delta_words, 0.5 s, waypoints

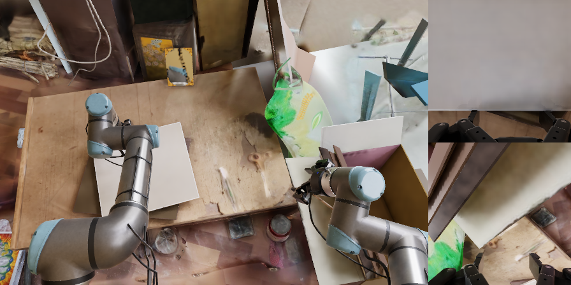R 260 1001 494, -25 86 45, -61 22 -76, 69. L -376 1201 785, -7 96 26, -96 0 -28, 87. Camera 1231, 0 85 53, 100 0 0

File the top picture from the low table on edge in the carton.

R left 178 down 75 near 57 tipaway 23 ccw 22 tipright 12 close 1 L right 18 up 3 near 127 tipnear 5 ccw 11 tipright 2
